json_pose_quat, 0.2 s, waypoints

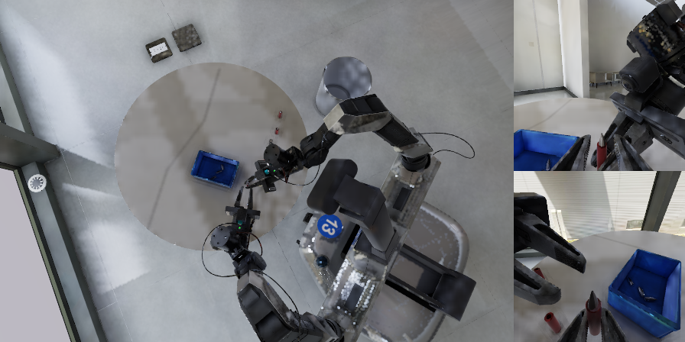R 408 53 520, 52 62 -58, 76 -65 0, 11. L 399 79 564, 37 -90 -21, -93 -38 1, 23. Camera 313 165 1508, 9 -16 -98, -86 -51 0
{"right": {"position": [0.408, 0.053, 0.520], "rotation": [0.193, -0.807, -0.374, -0.414], "gripper": 0.011}, "left": {"position": [0.399, 0.079, 0.564], "rotation": [0.352, 0.648, -0.433, 0.519], "gripper": 0.023}}

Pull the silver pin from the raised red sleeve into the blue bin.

{"right": {"gripper": 0.000}, "left": {"position": [0.403, 0.071, 0.560], "rotation": [0.352, 0.648, -0.433, 0.518], "gripper": 0.021}}
